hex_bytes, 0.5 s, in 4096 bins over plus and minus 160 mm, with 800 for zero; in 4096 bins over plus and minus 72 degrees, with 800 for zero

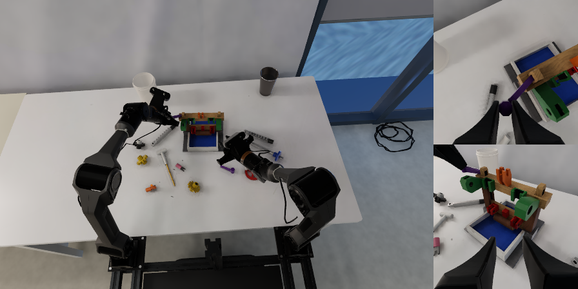R 9 846 487, -57 39 73, 78 -3 63, 31. L -219 815 586, 22 84 50, 89 4 -46, 15. Camera 979, -2 87 49, 100 3 0

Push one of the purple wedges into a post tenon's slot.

800800800800800800B068227E881A7C180685DFFF
